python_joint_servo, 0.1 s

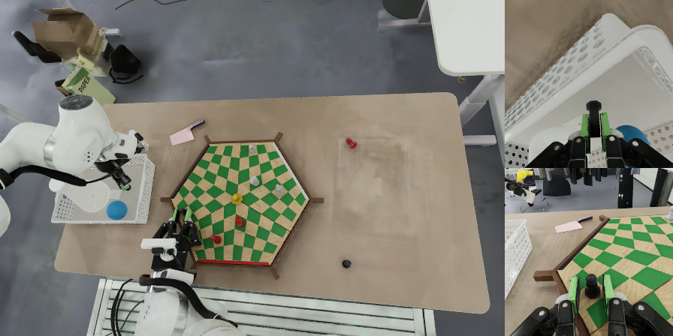R joints 53 32 19 -109 -105 108 138, 440 165 68, 97 4 -23, 4 -100 0, 26. L joints -15 17 10 -109 8 109 30, 532 400 36, -28 20 -94, -60 -80 0, 11. Camera 296 -200 853, 33 21 -92, 8 -98 -19
right.servo_j([0.927, 0.553, 0.333, -1.904, -1.832, 1.888, 2.408])
right.gripper.move(0.026)
left.servo_j([-0.261, 0.301, 0.176, -1.910, 0.142, 1.909, 0.522])
left.gripper.move(0.011)

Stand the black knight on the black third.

right.gripper.move(0.025)
left.servo_j([-0.261, 0.298, 0.174, -1.913, 0.142, 1.909, 0.521])
left.gripper.move(0.000)
